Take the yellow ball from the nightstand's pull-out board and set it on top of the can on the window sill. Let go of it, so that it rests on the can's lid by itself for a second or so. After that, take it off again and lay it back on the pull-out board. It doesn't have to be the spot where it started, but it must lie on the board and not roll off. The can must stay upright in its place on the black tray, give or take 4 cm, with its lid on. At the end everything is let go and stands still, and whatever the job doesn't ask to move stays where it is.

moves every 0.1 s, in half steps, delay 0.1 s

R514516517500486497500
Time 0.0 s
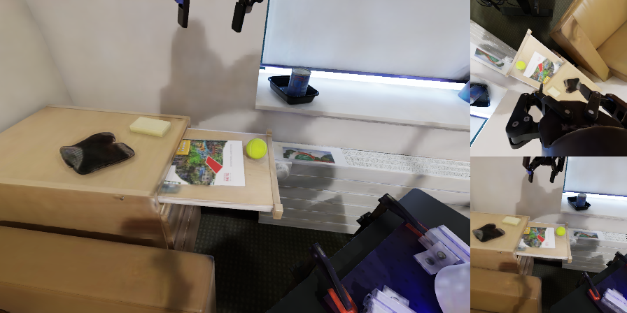C540 R492525344483598510415490447090e591424264

R531534534499474493500
R545550551498466491500
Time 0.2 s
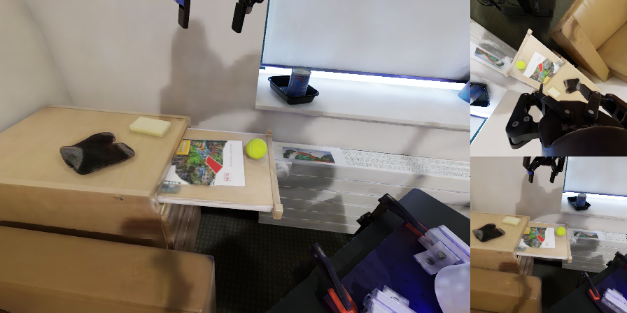C540 R493526345483598509418491444090e590424265

R551562561499464490500
R546558561499466493500
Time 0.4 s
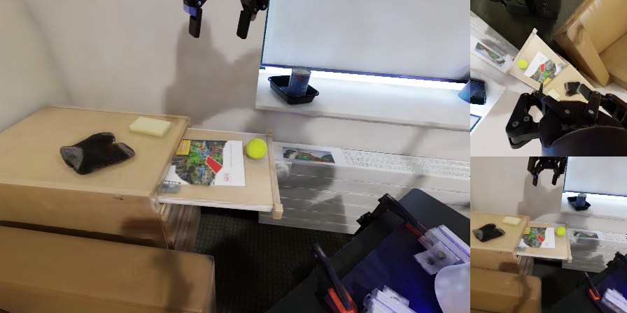C540 R498530349485599506423492437090e589424267

R543560561501466492500
R543560561502466493500
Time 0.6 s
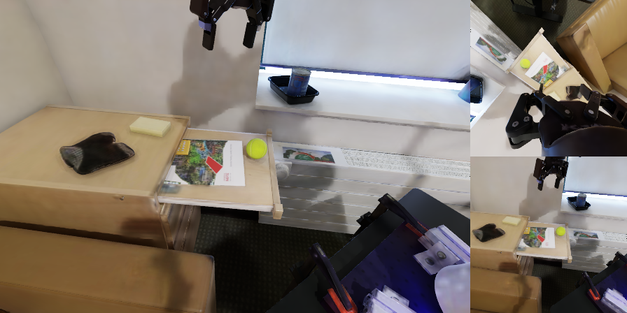C540 R500534352486599505426493433090e588424270

R539554559502468493500
R540558560502468493500
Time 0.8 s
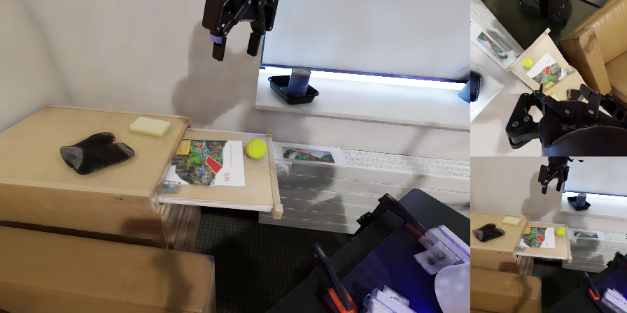C540 R505539356488599503433494426090e586425274

R540560563502466493500
R536556561502468493500
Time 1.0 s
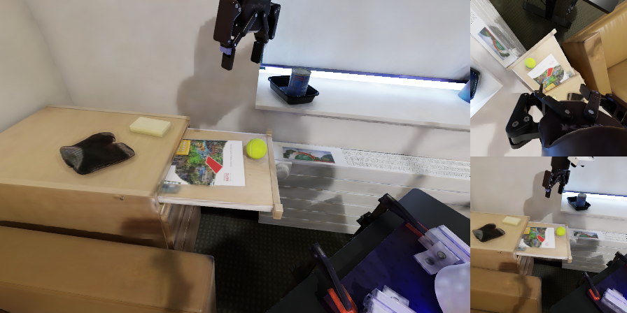C540 R508544359490599502438495421090e584425277

R535560564502466493500
R537564566502464493500
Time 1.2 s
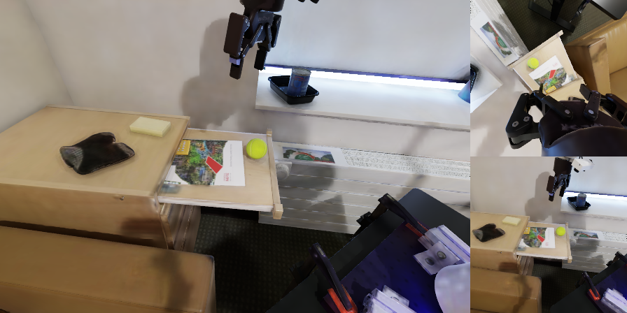C540 R511548363491600501444496417090e582426280

R533560564502466493500
R533566564502466493500
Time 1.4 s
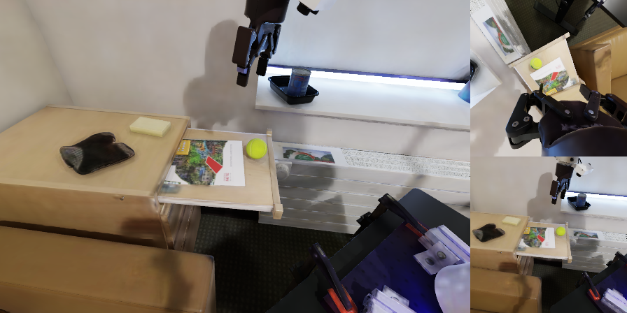C540 R514553366493600500451497413090e580427284

R533568564502466490500
R529566559502468493500
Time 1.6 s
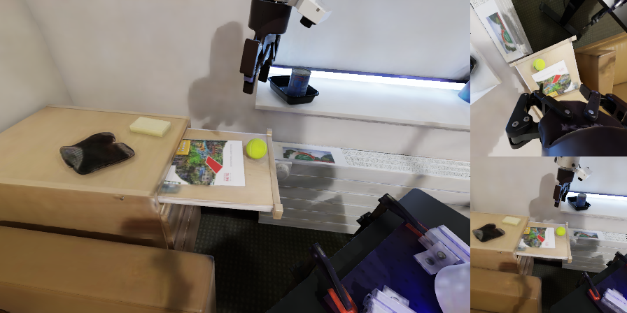C540 R517558369495600500458498409090e578428288

R527570558502468493500
R526576559502466493500
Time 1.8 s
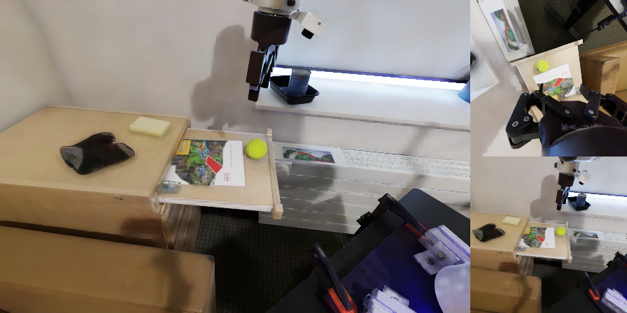C540 R520564372497600499465498406090e576430292

R526572556502468493500
R522578555503476495500
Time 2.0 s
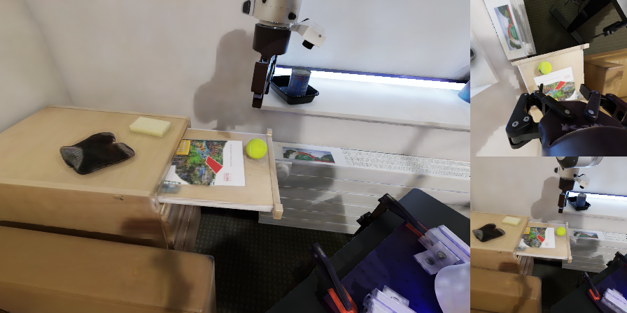C540 R522569375499600499472499404090e574432296

R521582553503484497500
R517574546502490499500
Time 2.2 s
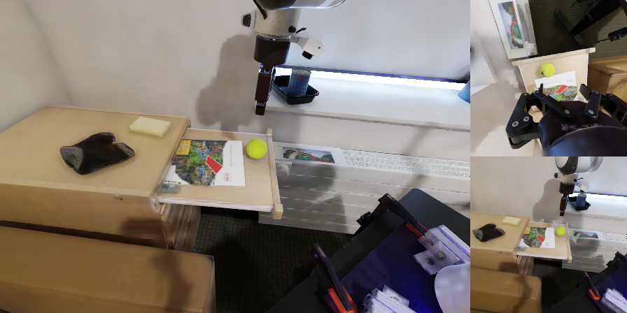C540 R524573377500600499475499403090e572434299

R513570541502494499500
R509562536
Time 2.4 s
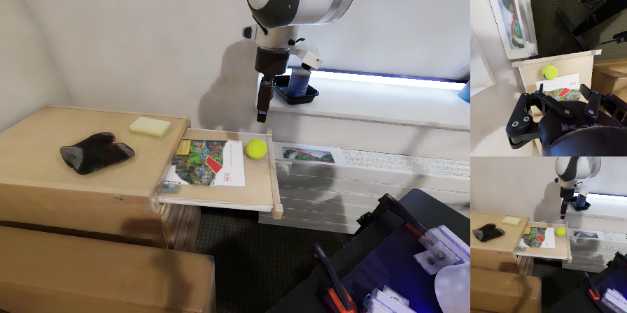C540 R526581379500600499477499403090e570437304

R504554533
R502538527
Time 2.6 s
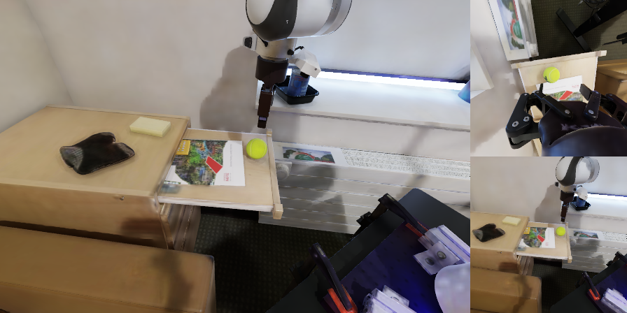C540 R526585380501600499477499403090e569439307

R501532526
R501526523
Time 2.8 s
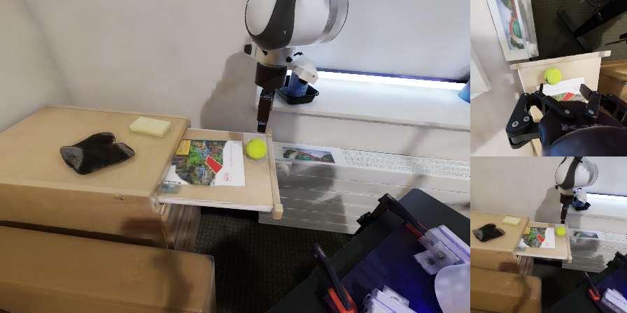C540 R526588380501600498477499403090e568440309

R501524523
R499522521
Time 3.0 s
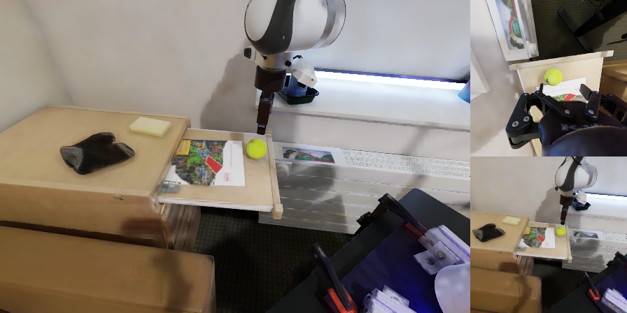C540 R527590381501600499477499403090e567442310

R499520521
R500518518
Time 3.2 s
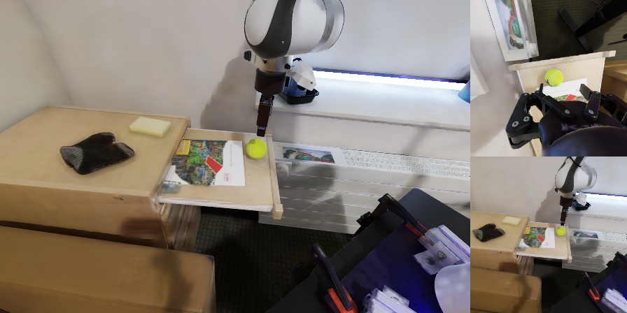C540 R527591381501600499477499403090e567442311

R500518518
R500516518
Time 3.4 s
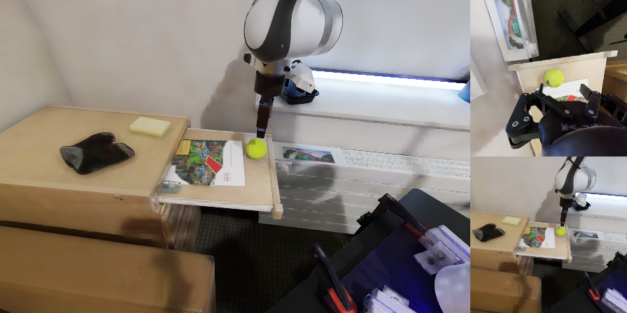C540 R527593381501600499477499403090e566443312

R498512517
R498506517
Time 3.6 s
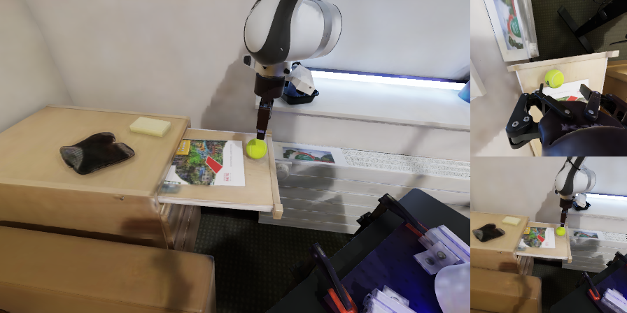C540 R527594381501600499477499403090e566444313

R498502517
R498500517
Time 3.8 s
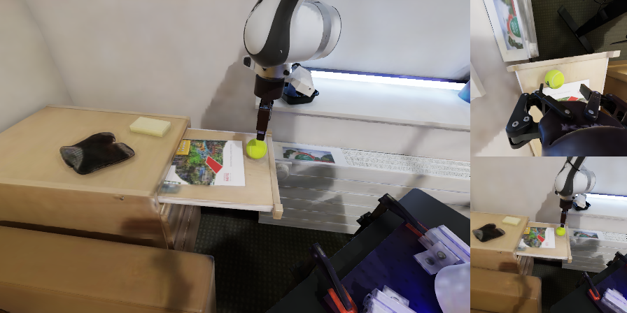C540 R527594381501600499477499403090e566444313

R498500517
R498500517
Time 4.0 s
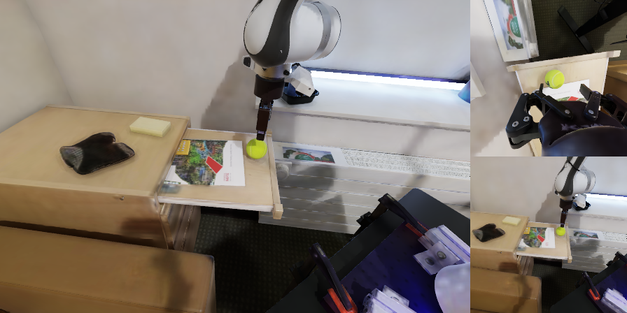C540 R527594382501600499477499403090e566444313

R499500514
R499502508
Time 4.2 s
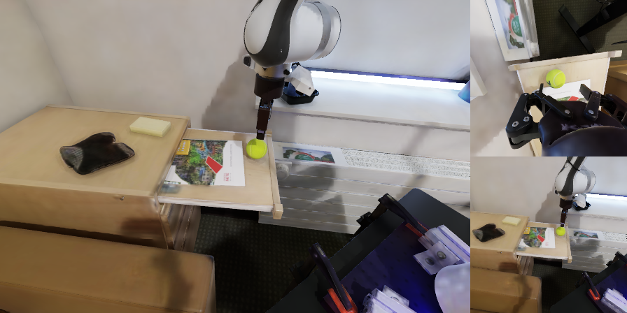C540 R527594383501600499478500402090e566444313

R498502504
hold
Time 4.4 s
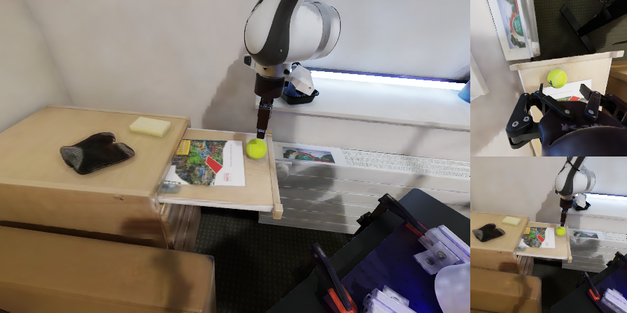C540 R527594384501600500478500402090e566444314

R496500498
R497500497
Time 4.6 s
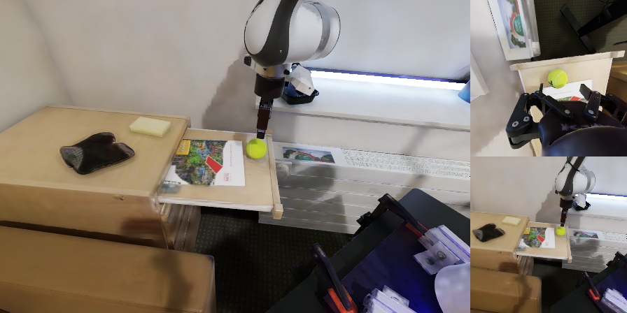C540 R527594384500600500478500402090e566445314

R497498497
R497498497
R497498497
R497498497
R497498497
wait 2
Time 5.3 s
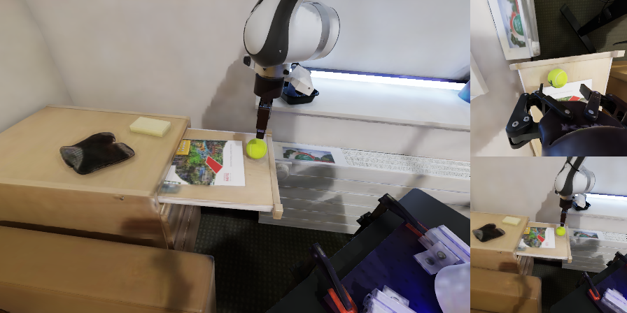C540 R527594384500600500479500402090e566445314

hold
hold
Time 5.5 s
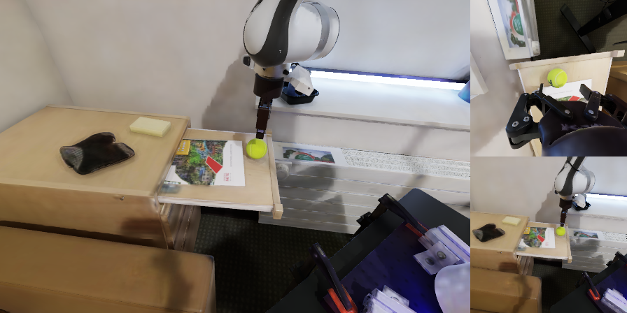C540 R527594384500600500479500402090e566445314

hold
R498522501
R494546505
R492572506
R492592506
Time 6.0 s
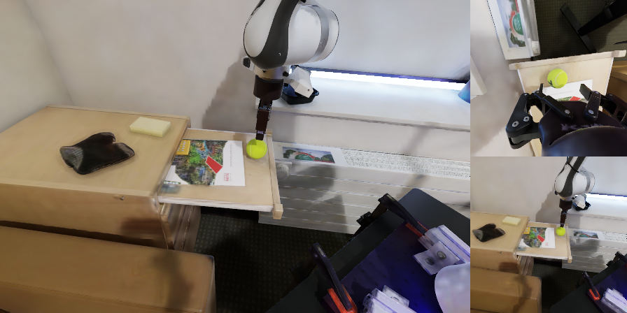C540 R526598384500600500479500402090e565447316

R494592508
R494586508
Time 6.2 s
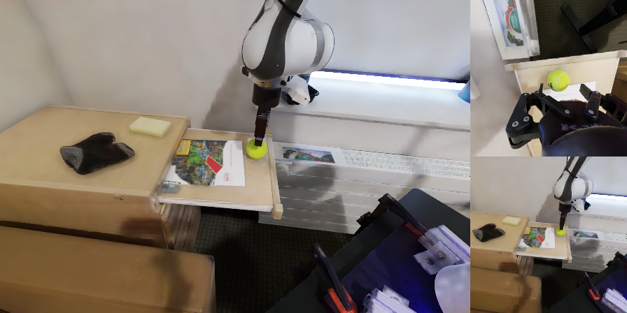C540 R526602383500600500479500402090e563449318

R495568509
R495552509
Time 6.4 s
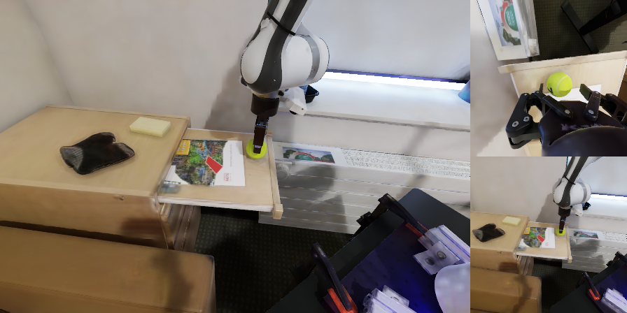C540 R526610383500600499479500402090e561454322

R495532509500500500460
R496518508500500500460
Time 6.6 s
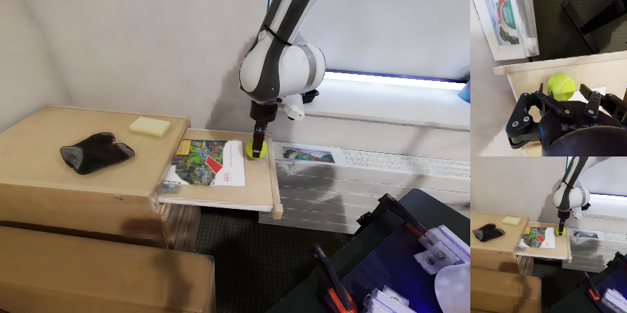C540 R526612384500600499479500402089e561456323

R496508508501502502460
R497504505501502502460
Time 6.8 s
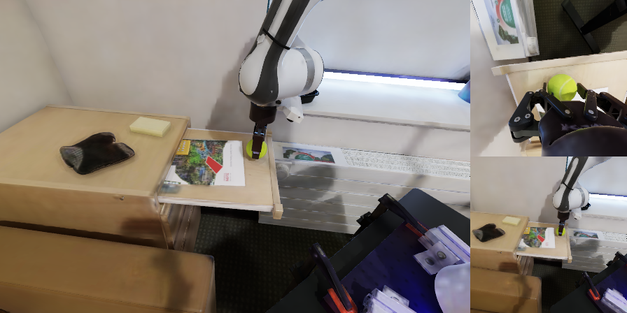C540 R526613384500600499479500402067e560457324

R500502503500502500460
R500504500500500500460
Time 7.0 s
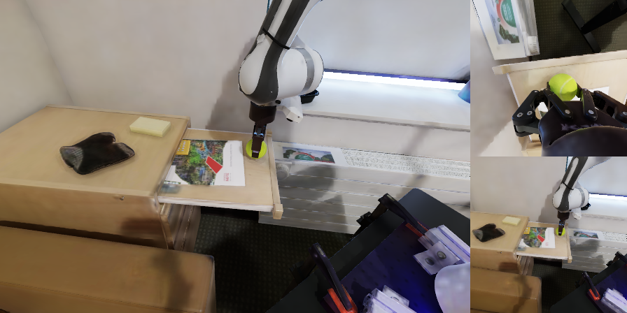C540 R525613385500600500479500402061e561457324

R504470502500506500460
R505436503500510500460
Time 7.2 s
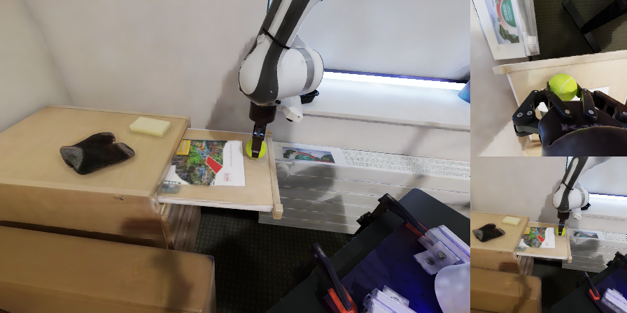C540 R525613385500600500479500402061e561457324

R513396510500516500490
R525364511499520498490
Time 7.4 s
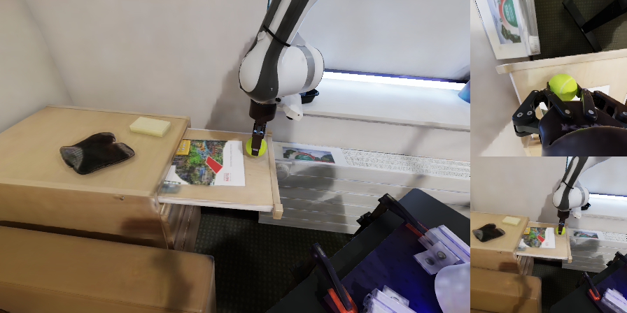C540 R525609387499600501477501403061e562454322

R540346514497522497490
R551342515496522498490
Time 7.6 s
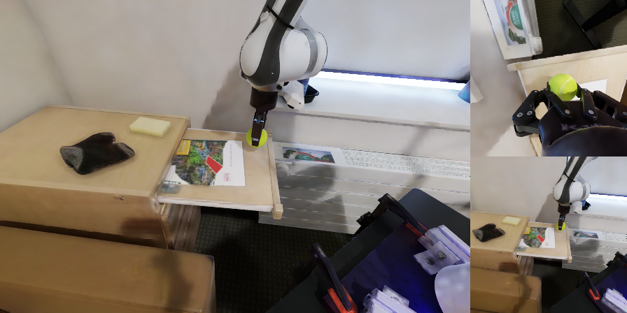C540 R526599390499600502473501404061e565449319

R562350521496522498490
R566362526496522498490
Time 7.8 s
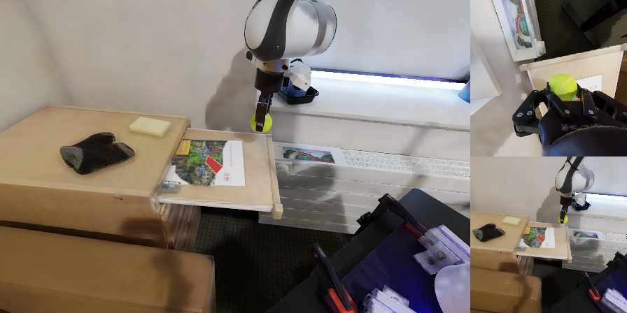C540 R528591393499600502470502405061e567445316

R569374536496522498490
R567384546494522499490
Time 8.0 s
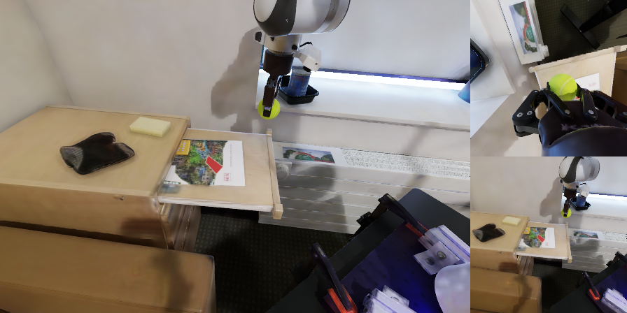C540 R535578397500600502465502406061e572440311

R563392560494522499490
R560398569494522499490
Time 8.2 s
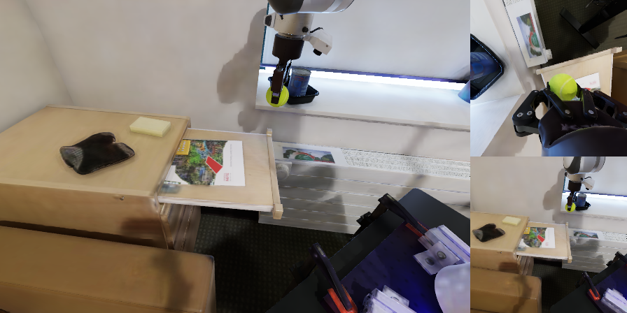C540 R540570402500600502461502408061e575438309

R558408579494522499490
R556416586494522499490
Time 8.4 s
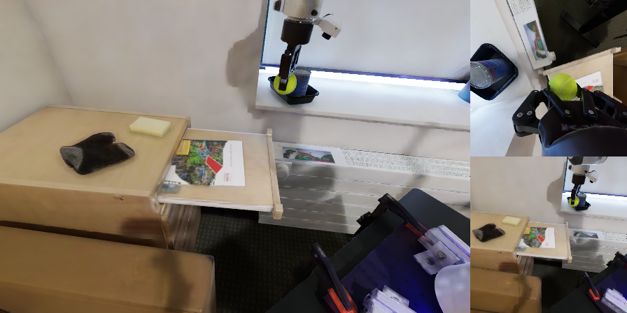C540 R544565407500600502458502409061e577438309

R548430585496520501490
R538446583494518502490
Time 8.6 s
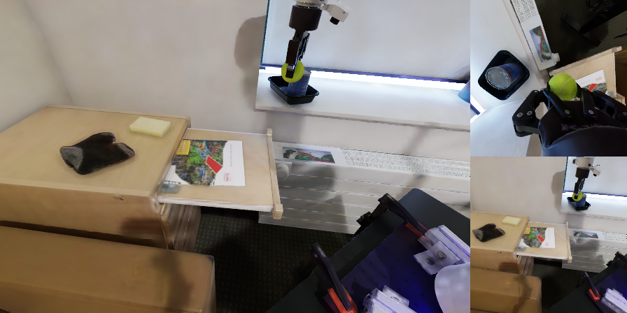C540 R551556415501600502453503412061e579438310

R528462578494516502490
R524474579494514502490
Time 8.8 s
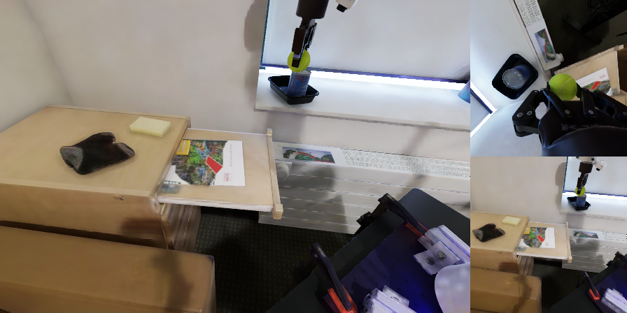C540 R555552421501600502449503414061e579439312

R522480583494514502490
R521482584494514502490
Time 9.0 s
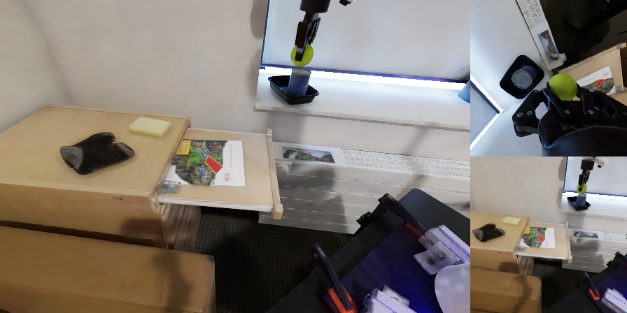C540 R558550427501600502447503415061e580441315

R522484589494514502490
R520488593494514502490
